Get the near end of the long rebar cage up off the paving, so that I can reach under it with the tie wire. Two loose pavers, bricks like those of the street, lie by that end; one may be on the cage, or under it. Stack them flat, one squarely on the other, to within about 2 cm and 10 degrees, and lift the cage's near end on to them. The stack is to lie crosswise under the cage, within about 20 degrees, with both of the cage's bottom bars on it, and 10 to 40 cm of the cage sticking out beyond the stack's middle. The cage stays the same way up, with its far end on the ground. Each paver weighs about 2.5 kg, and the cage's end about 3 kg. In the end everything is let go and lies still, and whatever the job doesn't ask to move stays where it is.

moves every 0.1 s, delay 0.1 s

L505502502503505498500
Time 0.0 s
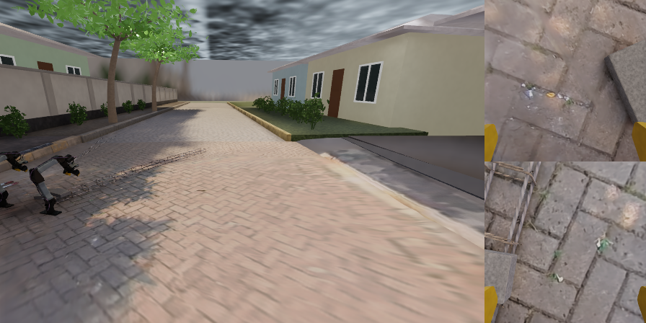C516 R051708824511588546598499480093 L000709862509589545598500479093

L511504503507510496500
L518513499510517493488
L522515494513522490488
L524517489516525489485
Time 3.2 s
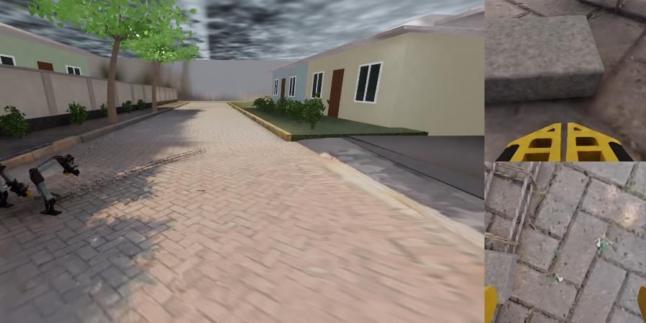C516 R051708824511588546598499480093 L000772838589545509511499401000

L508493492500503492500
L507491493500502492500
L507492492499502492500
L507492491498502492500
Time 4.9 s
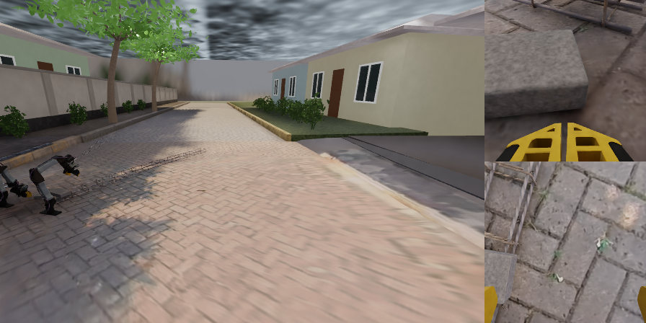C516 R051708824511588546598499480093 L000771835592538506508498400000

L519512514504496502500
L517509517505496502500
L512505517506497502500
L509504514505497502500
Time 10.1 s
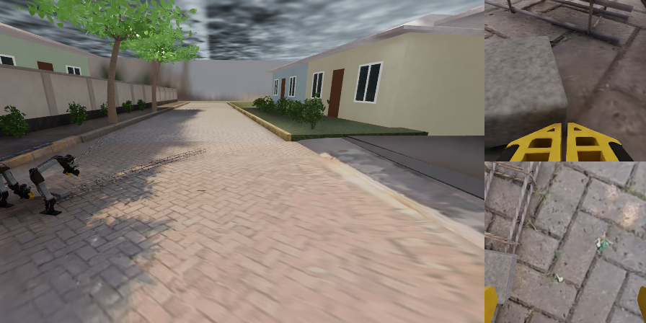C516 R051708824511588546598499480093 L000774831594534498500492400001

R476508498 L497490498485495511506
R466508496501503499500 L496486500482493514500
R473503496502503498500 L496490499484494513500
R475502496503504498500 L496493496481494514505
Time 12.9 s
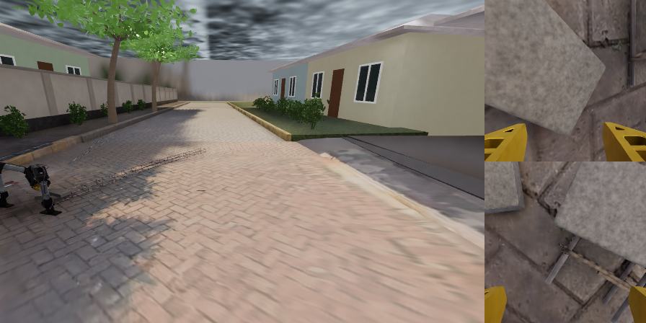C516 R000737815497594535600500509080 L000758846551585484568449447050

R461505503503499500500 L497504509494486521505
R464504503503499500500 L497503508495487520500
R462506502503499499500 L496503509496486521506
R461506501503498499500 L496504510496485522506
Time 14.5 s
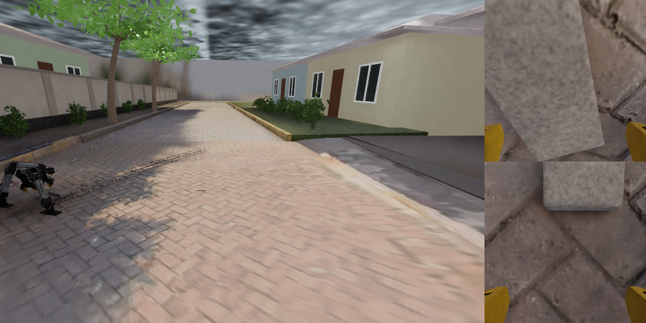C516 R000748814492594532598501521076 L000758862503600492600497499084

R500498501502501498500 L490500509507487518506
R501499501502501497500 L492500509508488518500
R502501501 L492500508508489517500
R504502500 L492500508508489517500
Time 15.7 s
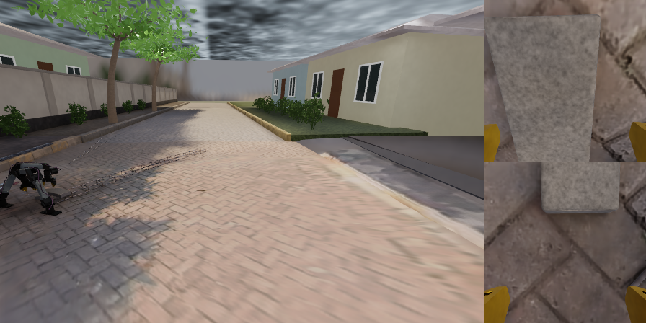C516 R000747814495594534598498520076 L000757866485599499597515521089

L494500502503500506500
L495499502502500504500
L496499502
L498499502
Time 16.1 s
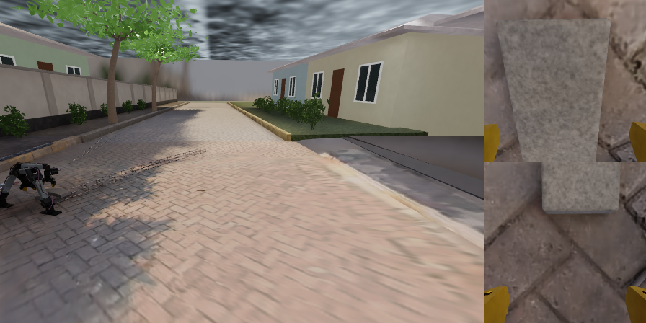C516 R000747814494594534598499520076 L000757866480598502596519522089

hold
hold
hold
hold
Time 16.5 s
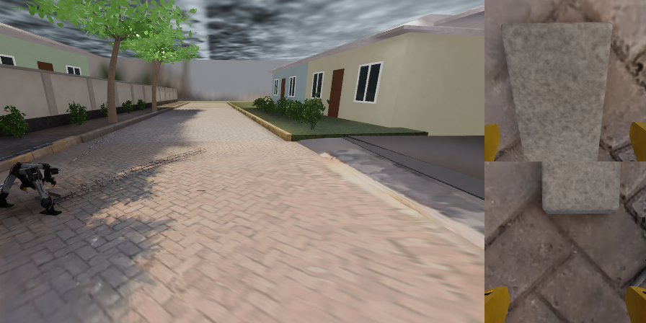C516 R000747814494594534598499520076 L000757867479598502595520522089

L503514504501500498500
L506527508503500497500
L504535506502500497500
L501538503
L498531502501501498500
L496523501501501498500
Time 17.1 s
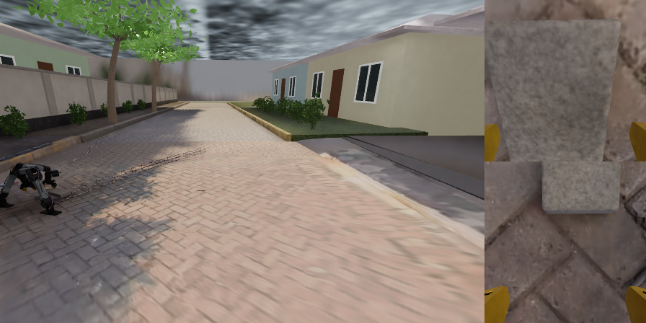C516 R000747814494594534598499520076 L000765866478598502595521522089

L496515502
L495510502
L494507503
L493505504502501498500
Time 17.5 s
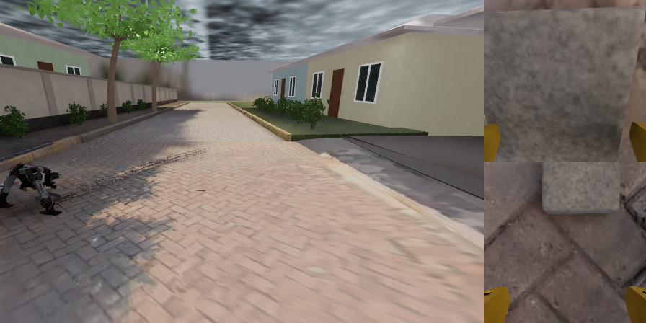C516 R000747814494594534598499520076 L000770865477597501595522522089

L493503504502501497500
L493502503502501497500
L489505500501501499500
L484509497499500500500
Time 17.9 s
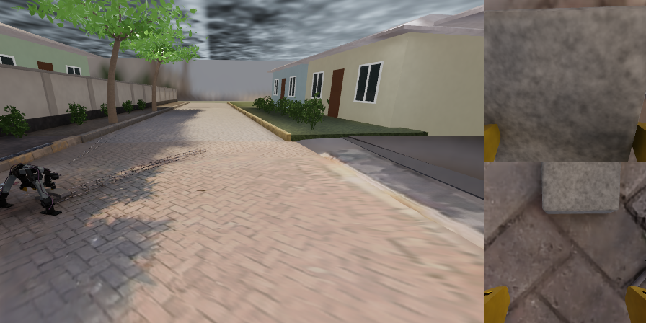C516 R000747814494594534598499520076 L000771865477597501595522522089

L482514494496500502500
L479518492494500504500
L477521489492499505500
L474525487491499506500
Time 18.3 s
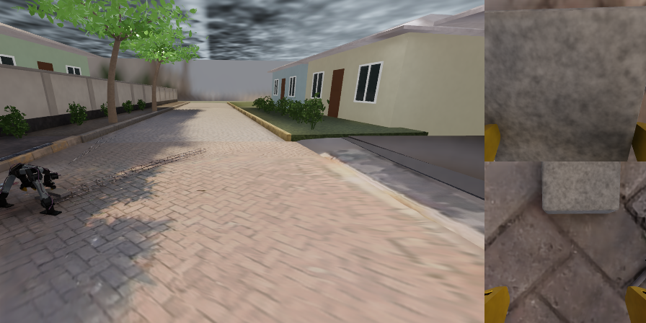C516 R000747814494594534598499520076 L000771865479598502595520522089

L476523488491498506496
L478522490491498504500
L481520492492498499494
L483520492493499495504
L485518492494499488490
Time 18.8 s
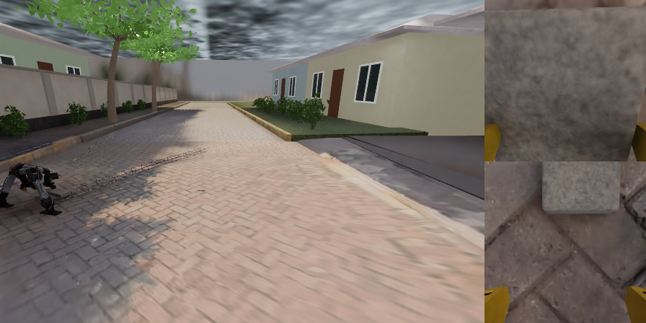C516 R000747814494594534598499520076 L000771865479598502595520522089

L486515494496500482490
L486514493496500478490
L487514492496501477494
L485515489496501477494
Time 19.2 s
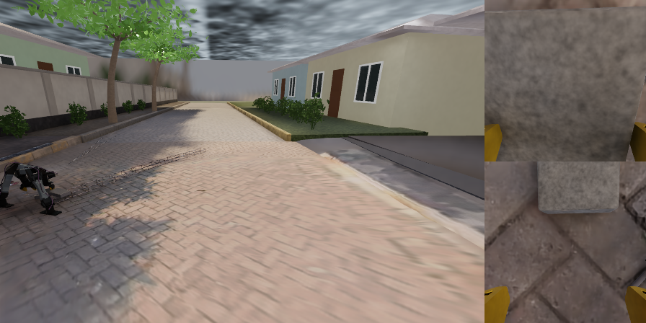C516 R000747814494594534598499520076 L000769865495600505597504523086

L483516487496501478494
L475517483495500481504
L468519479494499484500
L465517481495498485500
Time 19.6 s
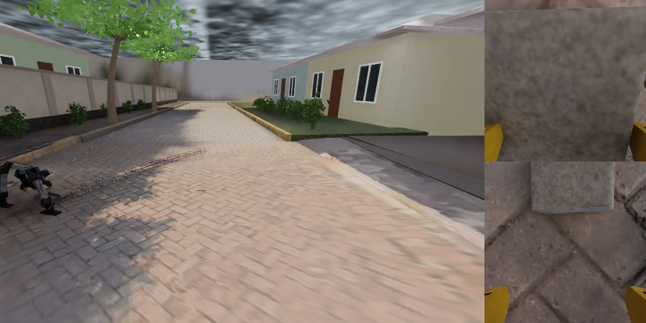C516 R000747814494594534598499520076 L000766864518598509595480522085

L463514483497497486500
L459516481496496490500
L454518478494496495500
L448520472490497505500
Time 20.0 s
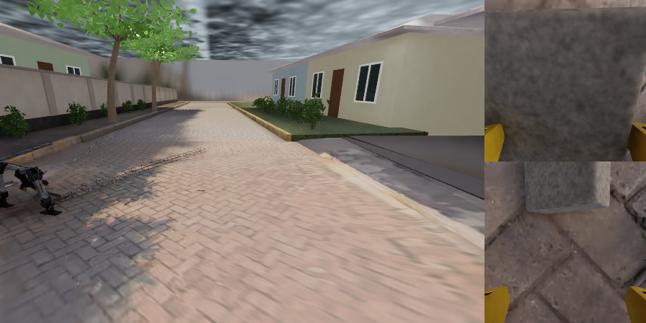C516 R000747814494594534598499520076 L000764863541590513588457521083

L442520466488497513500
L436519463486498522500
L440521464486497523500
L438520462484498527500
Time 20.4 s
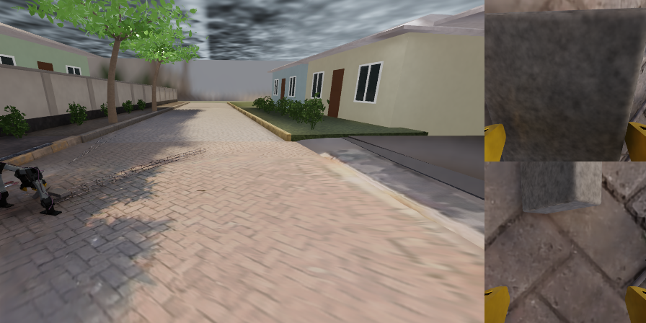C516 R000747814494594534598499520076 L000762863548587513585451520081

L438521461484499529500
L441523462484499528500
L440523462485500528500
L443523463485501527500
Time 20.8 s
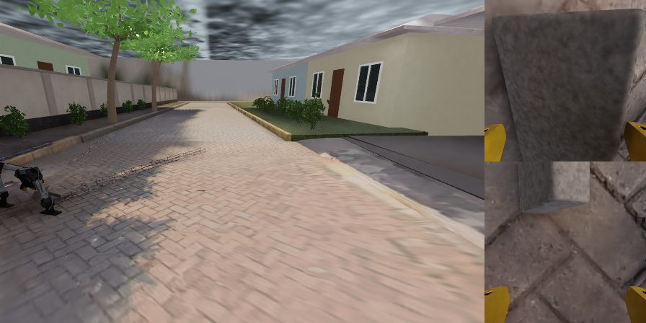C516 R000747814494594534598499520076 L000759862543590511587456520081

L445523464485502526500
L451523467487502524500
L456522471488502521500
L460522473489502520500
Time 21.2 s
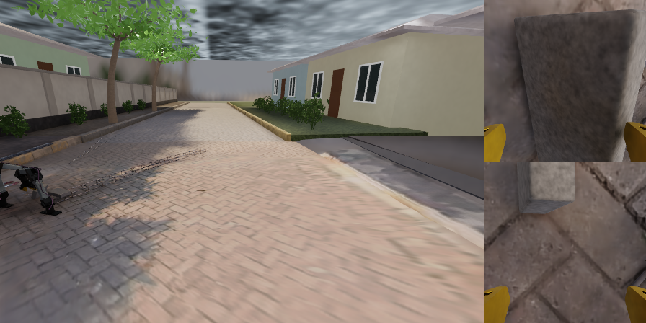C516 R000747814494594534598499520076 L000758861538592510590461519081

L464522475490501518500
L466517480493500516500
L467511485496498515500
L467503488497497514500
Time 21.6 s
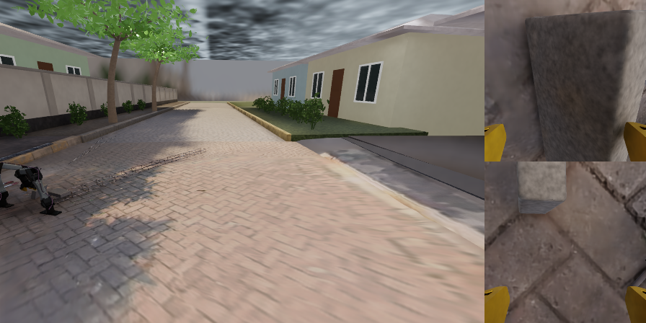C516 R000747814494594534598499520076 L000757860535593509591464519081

L469495491499497513500
L475485493500498511500
L485474496502500507500
R491503509 L500474508501502506508
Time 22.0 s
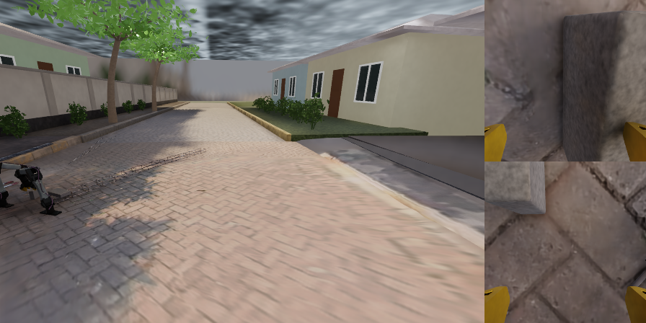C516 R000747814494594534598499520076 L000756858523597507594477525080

R481505518 L511479517500503507500
R475508525 L517490520497503509506
R480509525 L519499515494502510500
R489508522498500497500 L514500510493500510500
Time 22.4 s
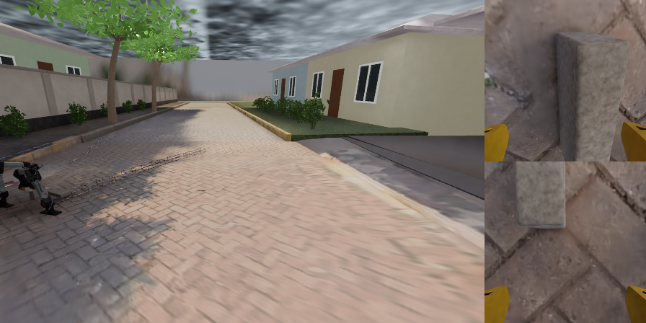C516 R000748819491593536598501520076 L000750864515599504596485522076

R495505520498500497500 L510496508495499508514
R498504516498500497500 L507496506496499507496
R500505513498500496500 L506496503497499506492
R502506510498500496500 L505498502497500505493
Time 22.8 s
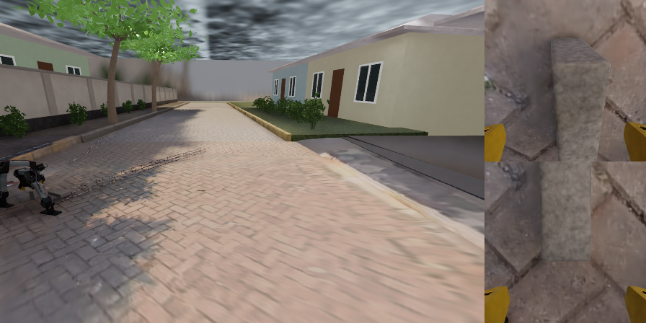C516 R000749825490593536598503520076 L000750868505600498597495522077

R504506509498500496500 L505498502498500503500
R505506509498500496500 L505498502498500503500
R505505510498501496500 L506497502
R504505510498501496500 L507497502498500502500
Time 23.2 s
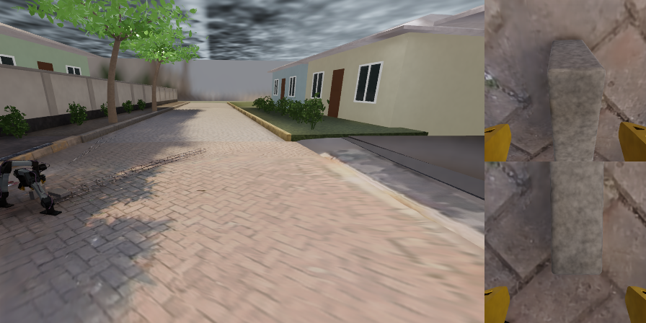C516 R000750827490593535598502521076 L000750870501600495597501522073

R506505508498501496500 L506498501
R509506505498500496500 L504499500
R511505504498500496500 L503499498
R511504504498500496500 L503498499
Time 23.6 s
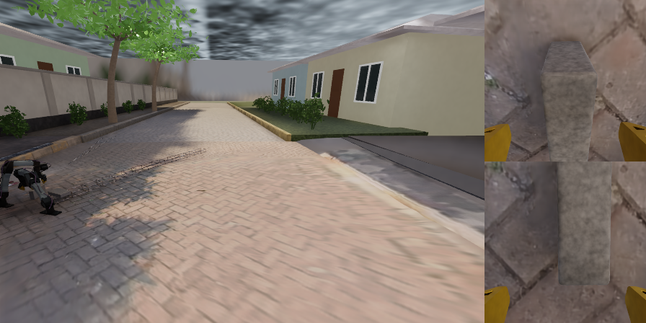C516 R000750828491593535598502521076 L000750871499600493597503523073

R510504504498501496500 L503498499
R510504504499501497500 L503498500
R508503504 L503499500
R506503502 L503499500
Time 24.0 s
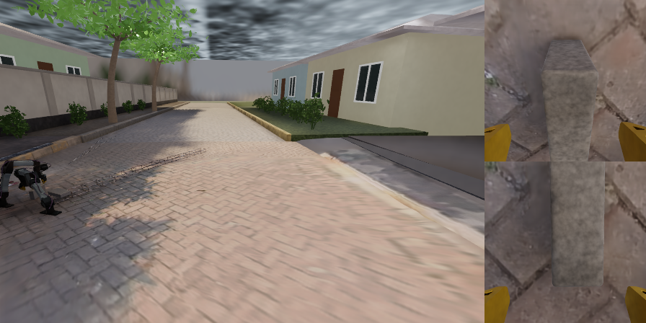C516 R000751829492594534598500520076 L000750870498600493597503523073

R503500500 L502499500
L501499500
R501498499 L501499501
R500496500
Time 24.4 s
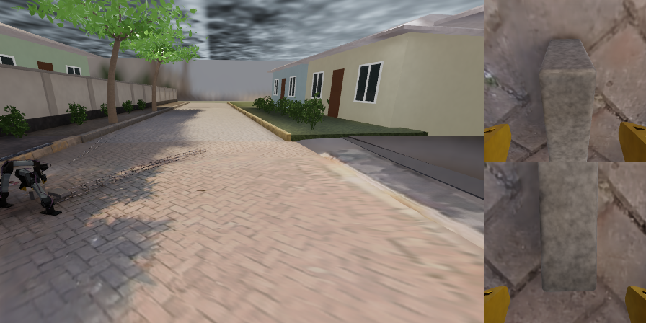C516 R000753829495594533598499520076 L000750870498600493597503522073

R499494500
R498492501
R498492501
R498493500
R499493500
R499493500
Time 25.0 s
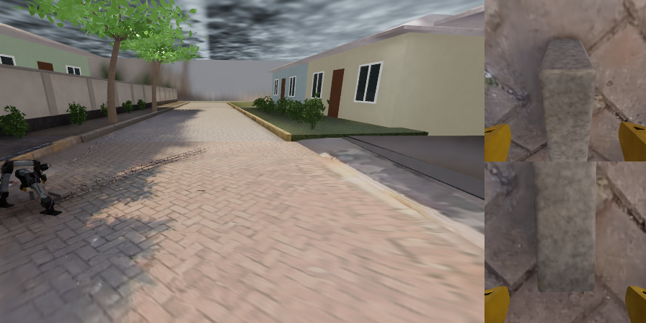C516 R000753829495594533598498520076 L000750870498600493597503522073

R499494500
R499497500
hold
hold
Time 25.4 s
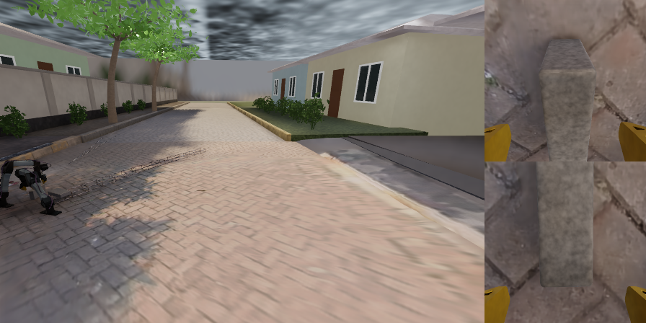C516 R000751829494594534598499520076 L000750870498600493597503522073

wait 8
R497508505501500501500 L502507503502500500500
R493514509502500502500 L504515506504500499500
R493522512 L504526503
R494524514501499502500 L502533498
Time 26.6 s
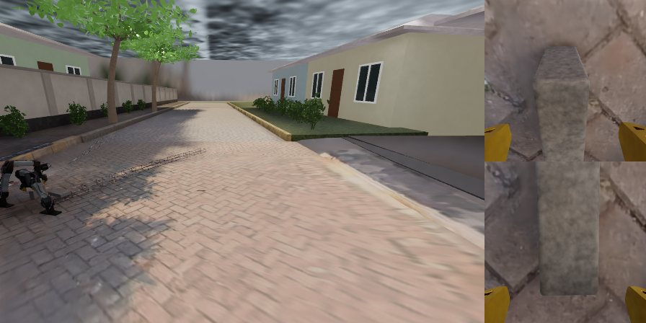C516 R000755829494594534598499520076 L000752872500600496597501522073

R498524513 L501530495499500500500
R500521512500500500500 L501524494499500500500
R500514508 L501516494
R499507505 L500512492498501501500
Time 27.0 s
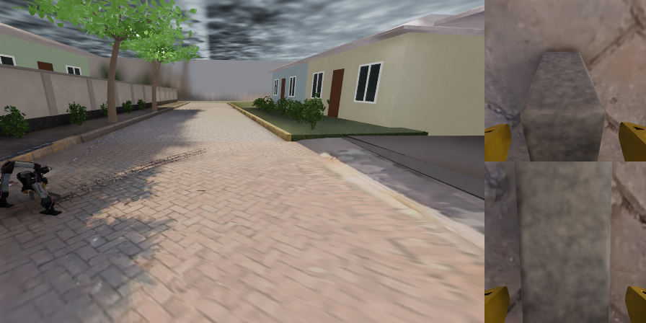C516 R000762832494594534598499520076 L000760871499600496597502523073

R500507503499499499490 L500507493498501501491
R501505502499499499490 L500505494498501501491
R500503502499499499494 L500505493498500501495
R501503502 L500505493
